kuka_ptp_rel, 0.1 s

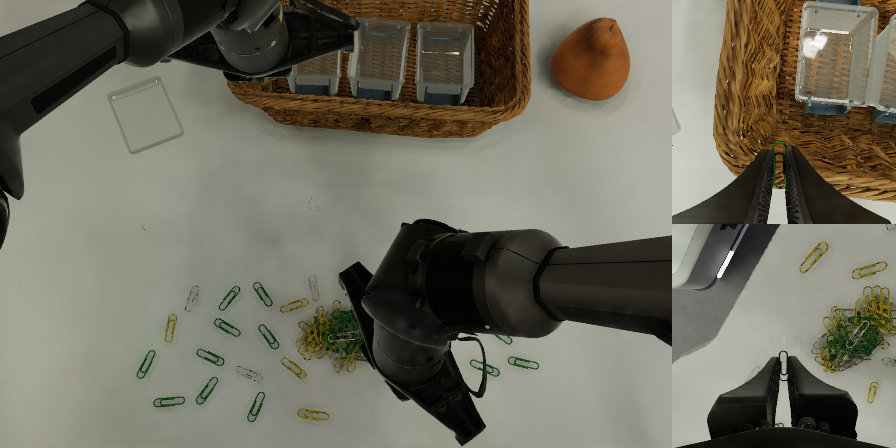R joints 58 109 -52 -3 39 115, 167 -57 44, -1 0 -100, 83 56 -1, 6. L joints -33 122 -96 13 52 -42, 434 63 127, 33 -2 -94, 0 -100 2, 6. Camera -8 -1 724, 43 0 -91, -2 -100 -1

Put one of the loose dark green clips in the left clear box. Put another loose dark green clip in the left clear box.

R: GRIP(0.0)
L: PTP_REL {A1 -0.05, A2 3.03, A3 -5.46, A4 -0.09, A5 2.01, A6 0.87}
L: GRIP(0.0)
